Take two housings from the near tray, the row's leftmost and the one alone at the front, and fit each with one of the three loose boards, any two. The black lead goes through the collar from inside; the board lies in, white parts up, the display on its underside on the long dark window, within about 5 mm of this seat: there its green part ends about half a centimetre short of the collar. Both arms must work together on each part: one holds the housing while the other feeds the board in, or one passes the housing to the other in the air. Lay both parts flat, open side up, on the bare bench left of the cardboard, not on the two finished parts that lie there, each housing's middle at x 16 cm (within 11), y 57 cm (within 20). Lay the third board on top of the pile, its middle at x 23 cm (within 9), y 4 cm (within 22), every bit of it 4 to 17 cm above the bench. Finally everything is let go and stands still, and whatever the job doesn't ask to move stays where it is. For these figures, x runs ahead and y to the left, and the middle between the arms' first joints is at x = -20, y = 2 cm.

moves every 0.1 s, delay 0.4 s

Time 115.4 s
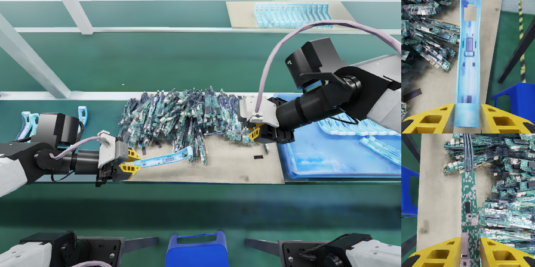C561 R532599305450586512499486599014 L459616290581556517522499402020

R507522494496494482490 L541508488493501502490
R510522498497497485490 L533509491491497503490
R509521502499499489490 L531510499490492503490
R507521505500500492490 L531509506492489502490
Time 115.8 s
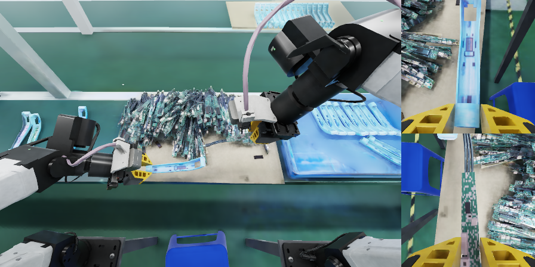C561 R530593298467594497483497599014 L471616286583555508508503400020

R506522505499501493490 L530508509492488502490
R505522504499501493490 L520508506492490503490
R505521503499501494490 L517505507494491502490
R505522503498501494490 L519498509499492500490
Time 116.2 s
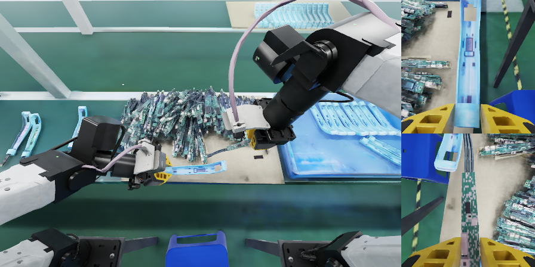C561 R531596297475597495481500598014 L482616286583555508507503400020

R505521502498501495490 L521495510500493499490
R504520503498500495490 L518495509500494500490
R505519502498500495490 L514495508500495500490
R504519502498500495490 L512493508501496499490
